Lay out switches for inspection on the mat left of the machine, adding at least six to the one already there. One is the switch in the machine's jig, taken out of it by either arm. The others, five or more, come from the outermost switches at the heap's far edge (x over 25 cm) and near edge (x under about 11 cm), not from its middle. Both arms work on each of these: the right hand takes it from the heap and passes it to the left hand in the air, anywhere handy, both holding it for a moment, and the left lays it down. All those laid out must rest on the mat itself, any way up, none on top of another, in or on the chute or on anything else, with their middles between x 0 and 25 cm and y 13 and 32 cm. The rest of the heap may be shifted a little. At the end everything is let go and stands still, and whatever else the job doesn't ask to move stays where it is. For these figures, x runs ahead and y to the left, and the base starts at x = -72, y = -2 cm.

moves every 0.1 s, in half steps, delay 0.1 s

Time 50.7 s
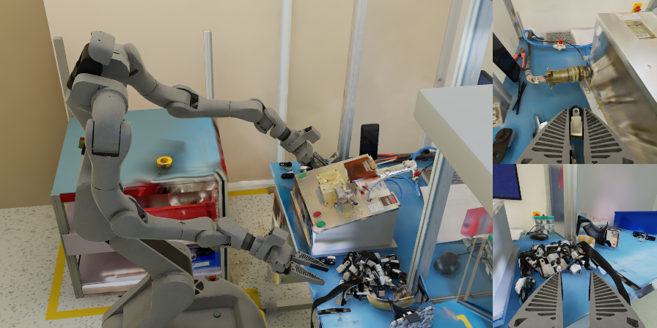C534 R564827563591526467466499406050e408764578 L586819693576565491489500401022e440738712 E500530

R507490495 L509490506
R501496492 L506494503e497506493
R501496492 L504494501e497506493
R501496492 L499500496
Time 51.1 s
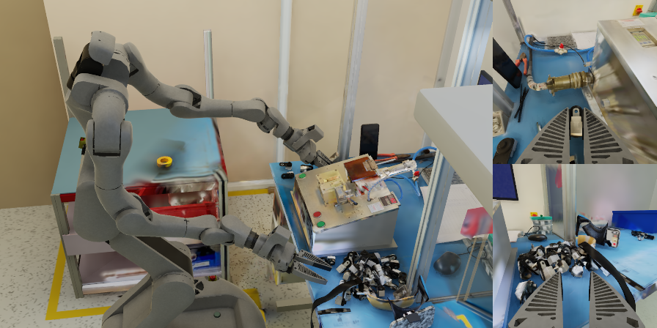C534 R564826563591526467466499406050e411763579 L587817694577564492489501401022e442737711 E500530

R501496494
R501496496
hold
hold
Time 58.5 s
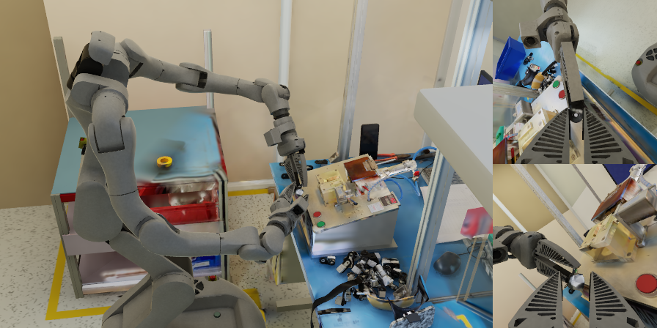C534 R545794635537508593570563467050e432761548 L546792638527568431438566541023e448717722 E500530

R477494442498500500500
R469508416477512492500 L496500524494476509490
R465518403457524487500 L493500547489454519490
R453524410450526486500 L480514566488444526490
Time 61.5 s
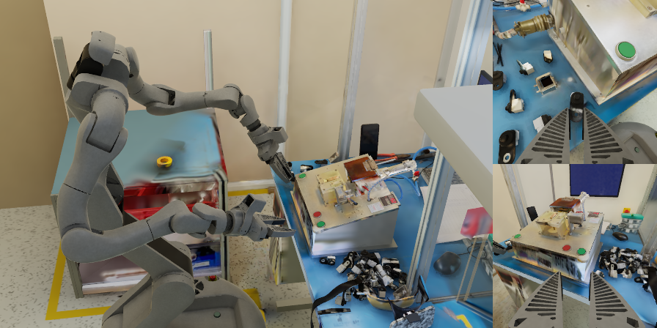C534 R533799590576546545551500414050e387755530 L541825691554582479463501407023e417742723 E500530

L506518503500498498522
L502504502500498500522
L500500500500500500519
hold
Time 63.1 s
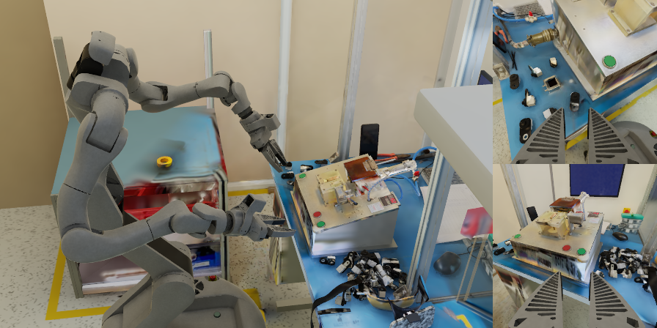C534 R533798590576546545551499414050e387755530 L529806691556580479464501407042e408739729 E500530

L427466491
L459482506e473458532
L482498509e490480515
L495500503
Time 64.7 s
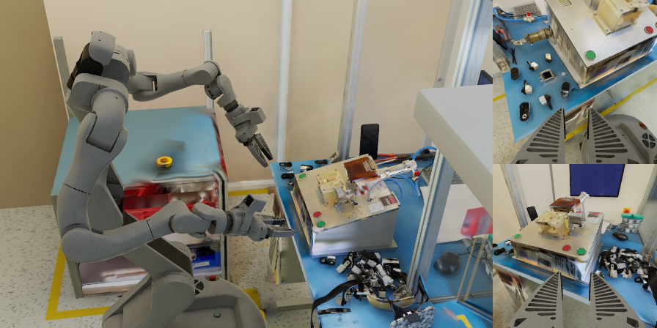C534 R533798590576546545551499414050e387755530 L520802690554581480463501407042e401733735 E500530

hold
hold
hold
hold
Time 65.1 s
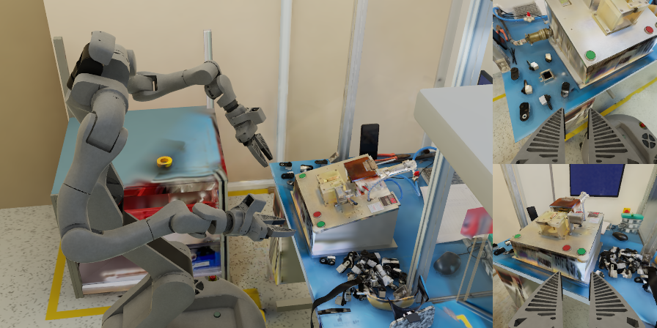C534 R533799590576546545551499414050e387755530 L520802690554581480464501407042e401733735 E500530

done
